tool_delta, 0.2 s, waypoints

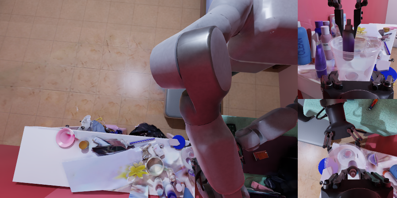R 201 711 -187, 0 100 -1, 20 -1 -98, 28. L 211 805 -168, -88 34 -34, -36 0 93, 81. Camera 879, 0 99 16, 100 0 0

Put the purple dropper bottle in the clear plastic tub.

R500497518501500500487 L500500500500500500487
